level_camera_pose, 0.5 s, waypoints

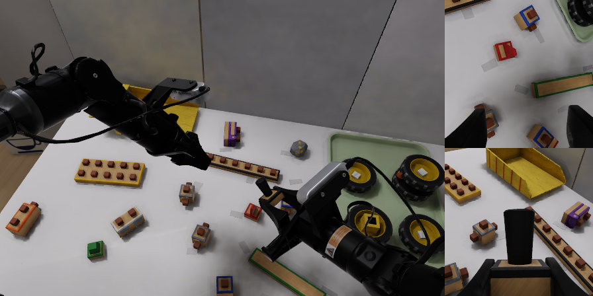R 85 505 289, -59 36 72, 75 -9 66, 30. L -49 461 345, 60 80 5, 64 -45 -62, 51. Camera 693, 0 78 62, 100 0 0
R521626322441536572575491566030 L488615336560580505564455438051

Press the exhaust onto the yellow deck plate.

R520627322435523573567472569000 L503616330565575485547445431051
